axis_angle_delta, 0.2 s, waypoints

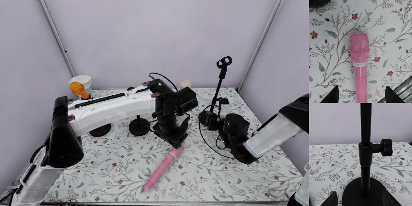R 400 -268 102, 99 0 -16, -1 -100 -1, 59. L 223 -46 122, 6 -18 -98, -67 -73 9, 61. Camera -91 9 579, 77 2 -64, 2 -100 -1

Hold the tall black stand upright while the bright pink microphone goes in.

right position: -0.2 -0.8 0.5; rotation: 0.12 -0.89 0.44 2.7; gripper: 6.0
left position: -1.3 0.8 -2.2; rotation: 0.82 0.54 0.19 5.4; gripper: 6.0
